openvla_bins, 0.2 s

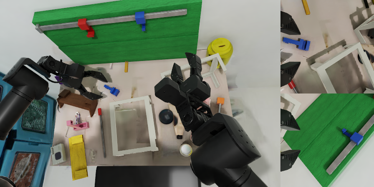R 143 -106 648, -3 -70 72, 62 -58 -54, 47. L -167 -21 859, 65 29 70, -27 95 -14, 64. Camera 829, -21 -32 -93

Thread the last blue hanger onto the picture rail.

162 151 131 107 89 150 113 143 128 140 133 107 166 143
